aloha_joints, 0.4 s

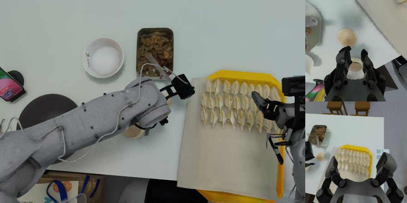R joints -89 -75 90 -127 -73 1 63, 460 -230 211, 82 15 -55, 17 -99 -3, 120. L joints 20 -66 -2 -83 23 5 -71, 403 77 60, 4 -7 -100, -82 -57 1, 28. Camera 305 23 859, 16 10 -98, 7 -99 -9
[0.345, -1.152, -0.035, -1.455, 0.397, 0.080, -1.244, 0.23, -1.554, -1.314, 1.575, -2.218, -1.280, 0.015, 1.092, 1.00]

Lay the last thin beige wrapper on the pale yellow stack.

[0.320, -1.229, -0.011, -1.351, 0.371, 0.096, -1.220, 0.24, -1.554, -1.314, 1.575, -2.218, -1.280, 0.015, 1.092, 1.00]
